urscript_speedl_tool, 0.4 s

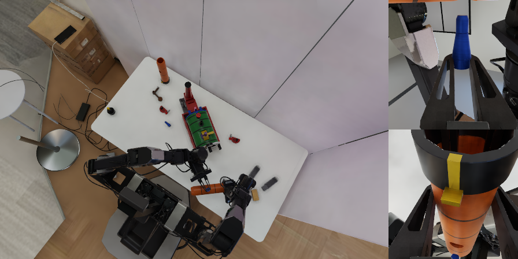R 152 1195 14, -23 95 23, 12 26 -96, 48. L 62 1129 11, 44 22 -87, 90 -7 44, 16. Camera 1323, 0 97 26, 100 0 0

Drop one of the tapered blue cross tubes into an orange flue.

speedl(in_tool([0.000, 0.000, 0.000, 0.00, 0.00, 0.00]), a=5) # right
rq_move(247) # right
speedl(in_tool([0.027, 0.005, 0.004, 0.01, -0.02, -0.01]), a=5) # left
rq_move(255) # left
